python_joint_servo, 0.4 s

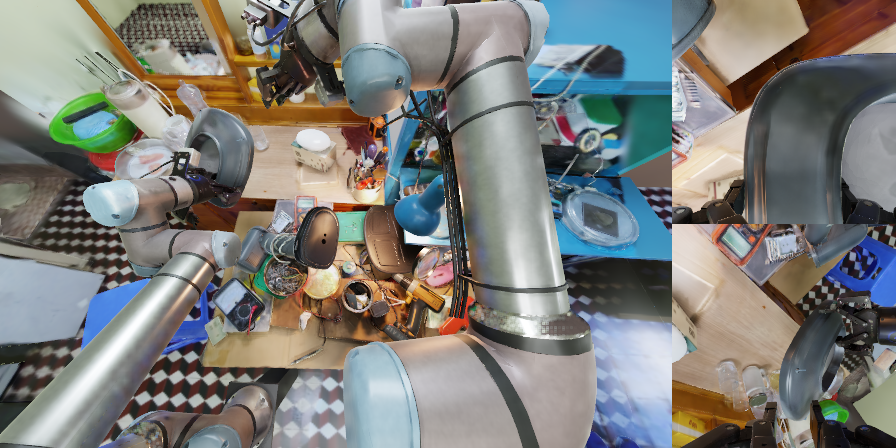R joints 98 -56 36 -93 -51 -25, 730 146 510, 22 67 -71, -71 61 35, 30. L joints 89 -80 109 -163 -98 31, 669 346 279, 68 -16 -71, 47 85 26, 74. Camera 305 -13 790, 41 3 -91, 3 -100 -2
right.servo_j([1.708, -0.979, 0.625, -1.624, -0.888, -0.431])
right.gripper.move(0.030)
left.servo_j([1.559, -1.402, 1.910, -2.838, -1.718, 0.545])
left.gripper.move(0.074)

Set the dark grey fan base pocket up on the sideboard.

right.servo_j([1.713, -0.991, 0.662, -1.718, -0.892, -0.449])
left.servo_j([1.573, -1.342, 1.808, -2.667, -1.689, 0.763])
left.gripper.move(0.033)
